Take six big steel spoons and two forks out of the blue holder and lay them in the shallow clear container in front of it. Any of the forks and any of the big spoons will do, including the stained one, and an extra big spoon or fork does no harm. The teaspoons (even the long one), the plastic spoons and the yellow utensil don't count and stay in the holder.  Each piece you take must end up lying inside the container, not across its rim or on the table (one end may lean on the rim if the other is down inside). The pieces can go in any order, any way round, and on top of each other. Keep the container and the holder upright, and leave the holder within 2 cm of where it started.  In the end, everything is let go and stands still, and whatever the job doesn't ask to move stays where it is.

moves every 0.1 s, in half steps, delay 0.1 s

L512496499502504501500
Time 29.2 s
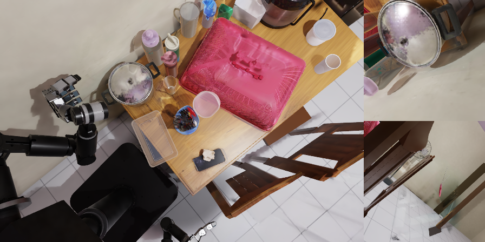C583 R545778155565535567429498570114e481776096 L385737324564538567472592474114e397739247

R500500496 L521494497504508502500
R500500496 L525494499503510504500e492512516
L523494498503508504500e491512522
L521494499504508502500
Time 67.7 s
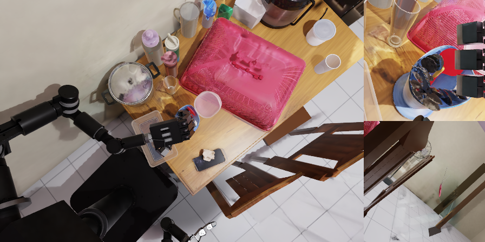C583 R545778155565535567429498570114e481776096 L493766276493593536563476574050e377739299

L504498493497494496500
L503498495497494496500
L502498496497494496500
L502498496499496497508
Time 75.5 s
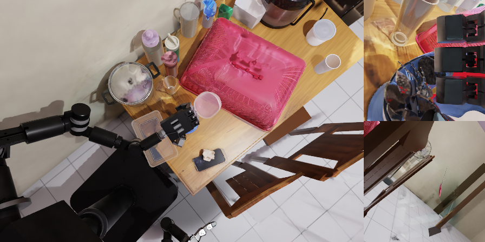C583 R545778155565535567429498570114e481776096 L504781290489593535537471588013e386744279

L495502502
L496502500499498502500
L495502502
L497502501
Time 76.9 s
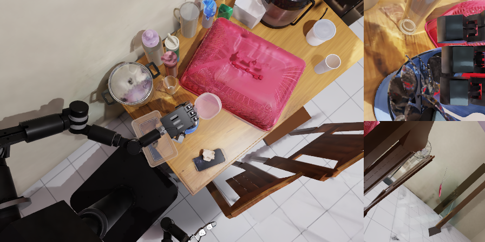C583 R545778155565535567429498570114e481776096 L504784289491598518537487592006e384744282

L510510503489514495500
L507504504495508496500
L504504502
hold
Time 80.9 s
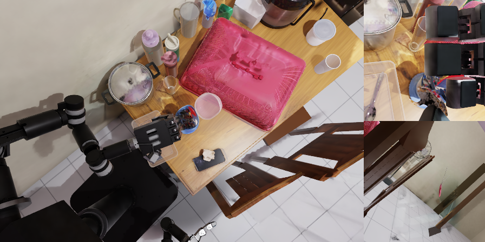C583 R545778155565535567429498570114e481776096 L480741269484596525555487583000e383743286

L475510492503504504500
L474510494505504504500
L474510494505502504500e489520486
L485506495e492522480
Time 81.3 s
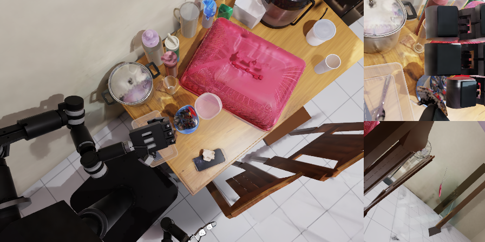C583 R545778155565535567429498570114e481776096 L475743268482594528557486581000e381746286

L489514499501502503500
L488522503505504504500
L488524503505502504500
L488524503503502504500e482520491
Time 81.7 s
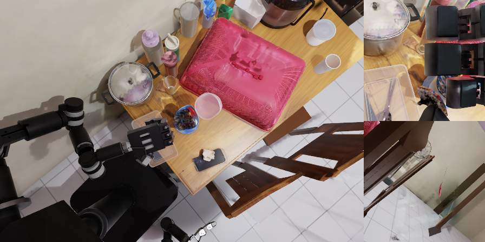C583 R545778155565535567429498570114e481776096 L472746268480593531559486580000e378749284

L488524503503504504500e480522490
L488526503503502504500
L490518502503502504500
L494518504503502504500
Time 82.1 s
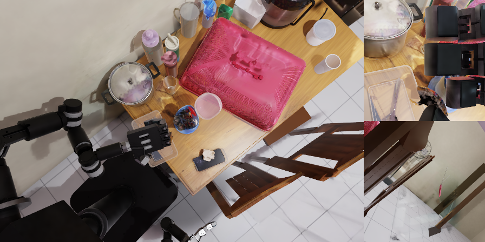C583 R545778155565535567429498570114e481776096 L469751268478592533561486578000e374752284

L493524505503502504500
L491524505504502502500
L493526505504502502500e480516495
L493526505505502504500e481516493
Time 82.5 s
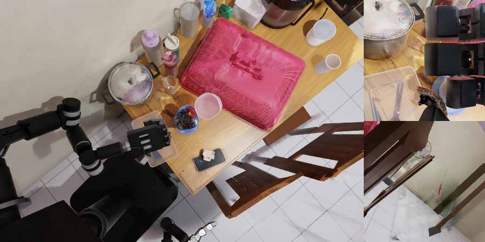C583 R545778155565535567429498570114e481776096 L468756269477591536562485577000e371754285

L491528505502502505500
L496520505
L496520505504502502500
L493524505505502503500
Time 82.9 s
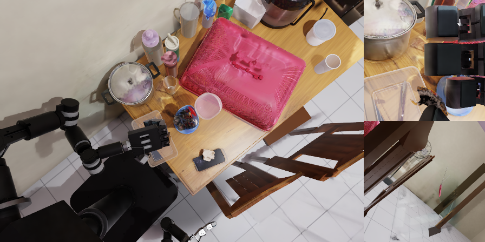C583 R545778155565535567429498570114e481776096 L466761270476589538564485576000e368756285

L493526505503502504500
L493526505503504504500
L491526505505504504500
L491526505e483510498
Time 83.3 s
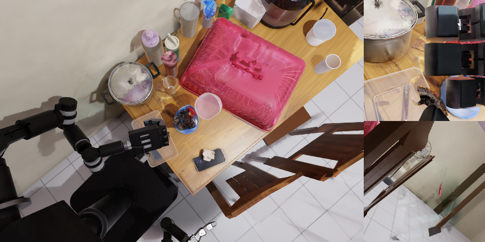C583 R545778155565535567429498570114e481776096 L465766271474587541566485574000e364757287

L496518505501500503500e487510496
L496520505503502504500
L496524505
L493528505504502502500
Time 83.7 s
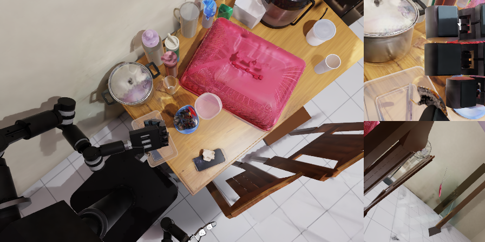C583 R545778155565535567429498570114e481776096 L464771272473586543567485572000e361759287

L493528505
L494526504503502504500
L496518503
L499518502
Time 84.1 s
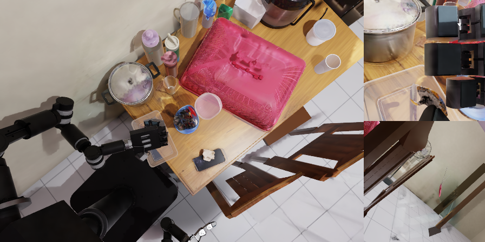C583 R545778155565535567429498570114e481776096 L462777273472585545568484571000e358760288

L499524502
L497528501
L497524501
L499524502
